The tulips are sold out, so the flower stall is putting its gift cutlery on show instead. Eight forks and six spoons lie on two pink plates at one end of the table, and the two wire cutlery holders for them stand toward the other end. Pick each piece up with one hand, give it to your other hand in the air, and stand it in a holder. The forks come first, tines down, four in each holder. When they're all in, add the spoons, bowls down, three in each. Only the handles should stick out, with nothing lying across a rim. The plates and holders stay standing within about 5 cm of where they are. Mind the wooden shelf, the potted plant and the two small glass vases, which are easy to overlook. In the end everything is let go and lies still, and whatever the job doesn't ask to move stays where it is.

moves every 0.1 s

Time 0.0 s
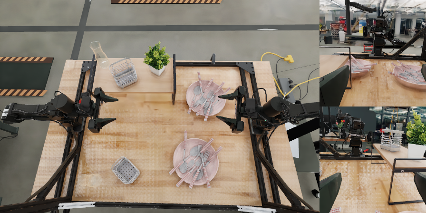C568 R552676320402500518518493598082 L450677320600494500500495400081

R498502498494499497460
R497504496487499494460
R494509490472500487465
R492513485462501481484
R491517482456506477494
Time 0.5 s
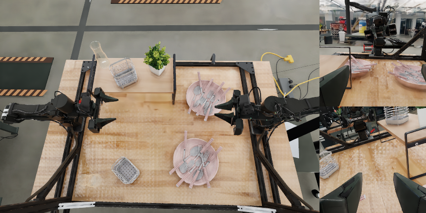C568 R549680316404526512520530593034 L450677320600494500500495400081

R491519480455509475500
R492522476456514473500
R493524473457518471500
R495526470461522469500
R496527471464527468500
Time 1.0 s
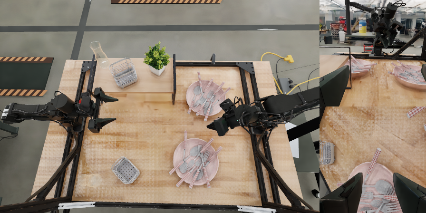C568 R545691304428570500561563548034 L450677320600494500500495400081

R497526470469532468500
R498526472473536467500
R499523475480540469500
R500521477485543470500
R500518481492544473500
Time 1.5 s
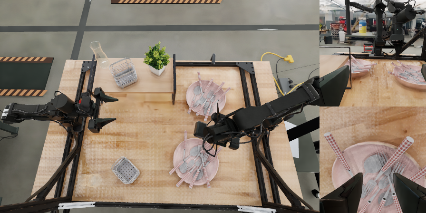C568 R544704290477597497591520465034 L450677320600494500500495400081

R500516484496545474500
R500512488500533481500
R500507492501522488500
R500504497501509495500
R500501499500503499500
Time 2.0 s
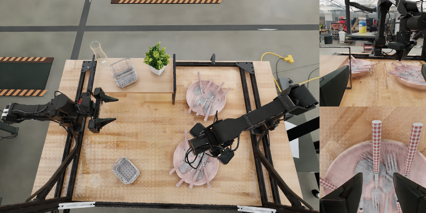C568 R544708285501600500570500429034 L450677320600494500500495400081

hold
hold
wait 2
R500505500500500499494
R501509500500499499494
R502520501500498500500
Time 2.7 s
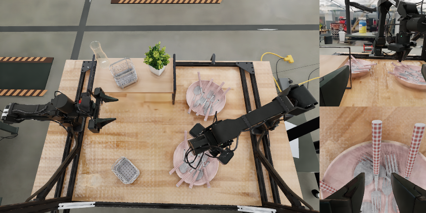C568 R545711285501600500571499430029 L450677320600494500500495400081

R502528500
R500528500
R500523500
R500517500
R500512500
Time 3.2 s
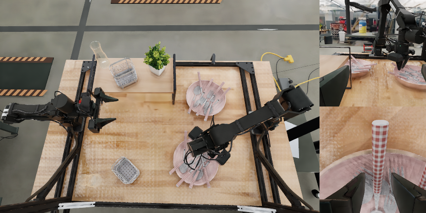C568 R545722286501600500572500431029 L450677320600494500500495400081

R500506500
R501503501
hold
hold
hold
hold
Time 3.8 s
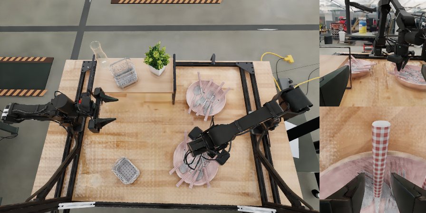C568 R545723286501600500572500431029 L450677320600494500500495400081

R501500500500499500471 L500499500500500501464
R500499500500499500471 L501498500500500502464
R500499499500500500484 L502492500500500503476
R499500499500500500491 L503488499501500504495
R500491501500500500491 L507484499501501506500
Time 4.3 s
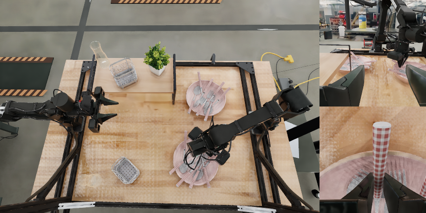C568 R545722286500600500573500431009 L451676320600501500500495400046

R501480501500500500491 L510482499501501507500
R499465503500497501491 L513477499501500506500
R496456505500494502491 L515475498501501506500
R482452512501478509491 L519469499501501505500
R471454518502464515491 L522468498501501504500
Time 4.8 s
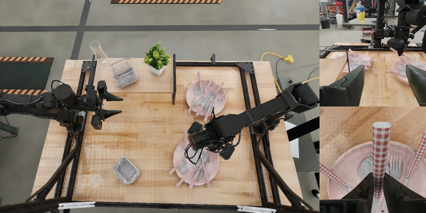C568 R541704289493600500584505446009 L458665319599512498499497400046

R463455522505456519491 L525466498501501502500
R463455523508456519491 L527466498501501502500
R463455524513456520491 L529467499
R464455524515456520491 L529467498501501501500
R465455525519458520491 L531470499
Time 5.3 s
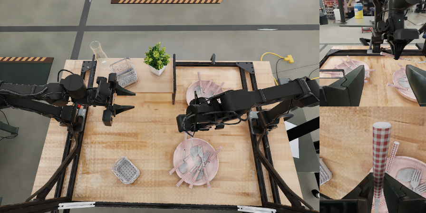C568 R522682301461592499589538523009 L473651318598518498498498400046

R466454526523459520491 L531468499501501499500
R469455524527460519491 L531476498
R471456524529461518491 L530481498
R475461521531461515491 L530491499
R478466518533461513491 L529496499
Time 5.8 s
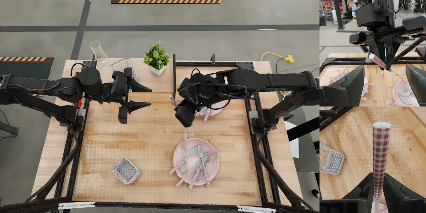C568 R508661313434575502537530588009 L488644317598518497497499400046

R483474514530467510491 L528500499
R487480512527473508491 L528500499
R493488507516484505491 L524500500
R496494503508492502491 L520500500
R499499502 L514499500
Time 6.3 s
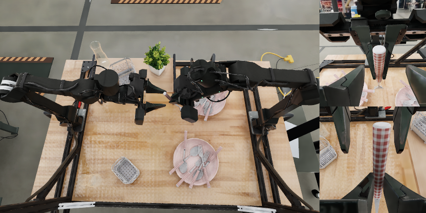C568 R503654317427568501503501600009 L500646317598518497497499400046

L510499500
L505498500
L501497499
L500497499
L500496500
L501497500
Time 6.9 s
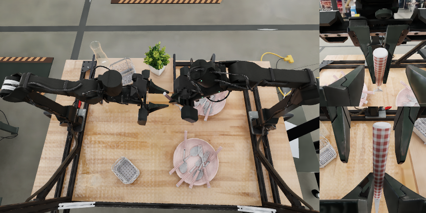C568 R503654317427568501502501600009 L502646317598518497497499400046

L501497500
L500498500
hold
hold
L501498502
L502496503
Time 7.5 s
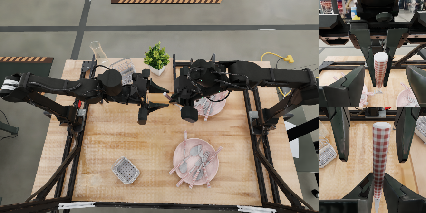C568 R503654317427568501502501600009 L502645317598517497497499400046

L503495504
L503495503
L502497502
hold
hold
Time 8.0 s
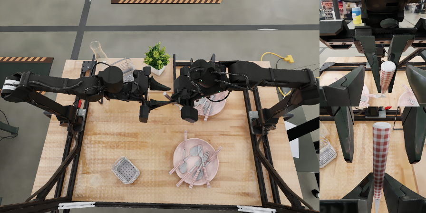C568 R503654317427568501502501600009 L503644318598517497497499400046

hold
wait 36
L501500500501500500460
L501501500501500500460
L501500500500500500466
L501500500500500500486
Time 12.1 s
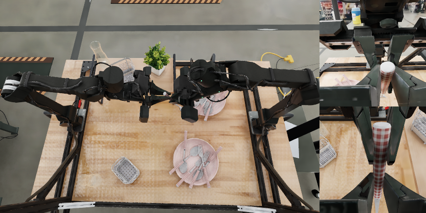C568 R503654317427568501502501600009 L503644318598517497497500400011

L500500500500500500490
L500501500500500500490
L500500500500500500490
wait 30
R500499499500500500525
R501498500500500500525
R511490500499500500520 L498500500
R520483499 L496498500
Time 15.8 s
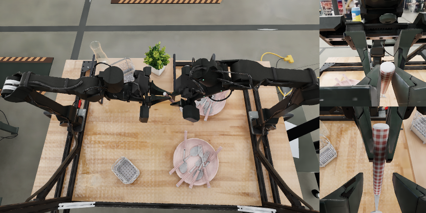C568 R505652317427568501502501600033 L503644318598518497497500400011

R522484497501499499500 L482494493500502501490
R519491494502497497500 L469490487500503501490
R518513480506489490500 L460494469501507503490
R518531467509481485500 L458500454501511505490
R521546456512473480500 L456506446502515507490
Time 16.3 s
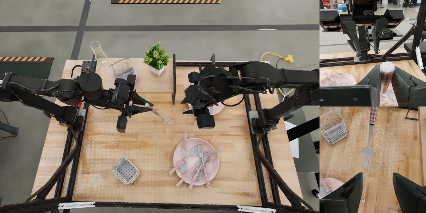C568 R515656307438578495483493598033 L486642304596523485484500401011

R523552452513470479500 L454506445502516506490
R525554451513467479500 L452508446502518505490
R525554451513466480500 L451508448502519505490
R527553452512465481500 L449509450501522505490
R528552452511464483500 L448510451501523504490
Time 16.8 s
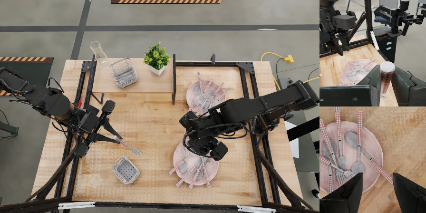C568 R526679285471595488433489574033 L464645280585532459456502410011

R529551454510463485500 L457512459502520505490
R530550454509462486500 L465514466503517505490
R530549456510458489500 L486520479504509506490
R529547459511455492500 L501526485505504508490
R521534471509465495500 L509526492505501507490
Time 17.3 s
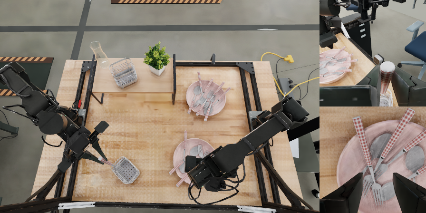C568 R541705261500600496400500505033 L451655265569544442436500423011

R514521483507477498500 L507522493504501505490
R505509494503491500500 L503512497502500503490
R502503499 L501503499
R500500501
hold
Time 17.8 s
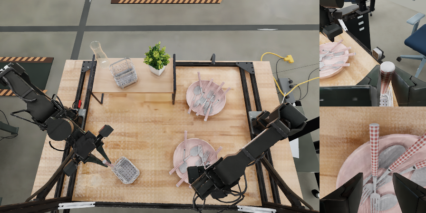C568 R543709258501600500400501491033 L452660263567548443435500424011

hold
hold
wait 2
R500503501500499500494 L502506498
R500505502500499500494 L504512496501500501490
R500512502500498500500 L507526493502501502490
